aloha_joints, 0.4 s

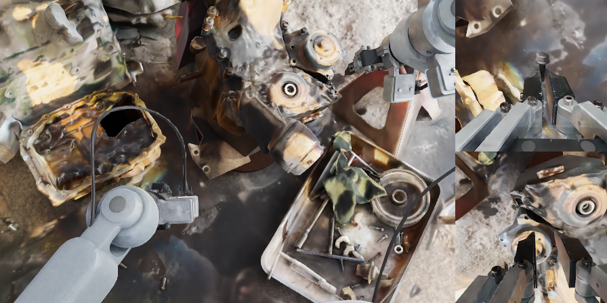R joints -108 -13 65 104 -42 45 -32, 492 -373 443, 38 15 -91, 5 98 19, 20. L joints 34 -62 28 -97 44 34 63, 448 13 187, 31 -24 -92, -89 26 -37, 6. Camera 104 6 1195, 38 -13 -92, -33 -94 0
[0.593, -1.080, 0.495, -1.697, 0.760, 0.596, 1.100, 0.06, -1.877, -0.232, 1.136, 1.821, -0.738, 0.782, -0.557, 0.20]

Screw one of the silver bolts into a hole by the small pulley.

[0.756, -1.093, 0.295, -1.881, 0.804, 0.679, 1.052, 0.00, -1.708, -0.388, 0.861, 1.776, -1.085, 0.814, -0.123, 0.19]
